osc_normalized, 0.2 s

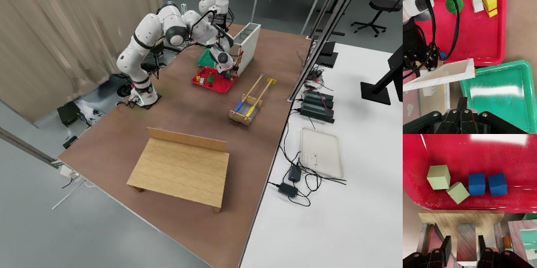R 454 68 77, -3 76 -65, -100 -4 0, 41. L 314 79 284, 1 0 -100, -100 4 -1, 0. Camera 846 -1158 864, -30 51 -81, 87 48 -2

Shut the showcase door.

[-0.007, -0.107, 0.052, 0.009, 0.014, 0.008, 0.07, 0.000, 0.000, 0.000, 0.000, 0.000, 0.000, 1.00]
